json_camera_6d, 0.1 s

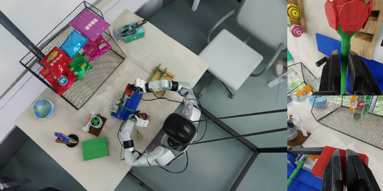R -88 -45 1223, -95 6 31, 4 -95 30, 8. L -38 112 1280, 22 -36 91, -30 86 42, 9. Camera 1331, 0 -28 -96
{"right": {"position": [-0.088, -0.045, 1.223], "rotation": [-0.309, -0.295, -0.904, 0.040, -0.954, 0.297], "gripper": 0.008}, "left": {"position": [-0.038, 0.112, 1.280], "rotation": [0.929, 0.361, -0.084, -0.296, 0.859, 0.417], "gripper": 0.009}}

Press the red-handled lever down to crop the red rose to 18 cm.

{"right": {"position": [-0.085, -0.043, 1.255], "rotation": [-0.321, -0.285, -0.903, 0.042, -0.957, 0.287], "gripper": 0.007}, "left": {"position": [-0.035, 0.113, 1.281], "rotation": [0.928, 0.361, -0.091, -0.295, 0.862, 0.411], "gripper": 0.000}}
